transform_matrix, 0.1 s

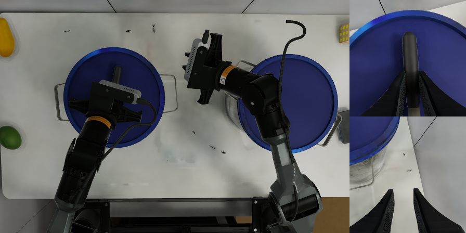R 478 -17 280, 34 59 -73, 94 -16 31, 25. L 406 168 284, 54 -12 -84, -22 -98 -1, 17. Camera 407 33 1097, -8 -2 -100, -1 -100 2
right matrix: -0.063 0.938 0.342 0.478 0.791 -0.162 0.589 -0.017 0.608 0.307 -0.732 0.280; gripper: 0.025
left matrix: 0.814 -0.220 0.538 0.406 -0.188 -0.975 -0.115 0.168 0.550 -0.007 -0.835 0.284; gripper: 0.017

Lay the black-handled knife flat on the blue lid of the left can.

right matrix: -0.063 0.938 0.342 0.478 0.792 -0.161 0.588 -0.017 0.607 0.308 -0.733 0.280
left matrix: 0.810 -0.212 0.547 0.407 -0.177 -0.977 -0.116 0.168 0.559 -0.003 -0.829 0.288; gripper: 0.000
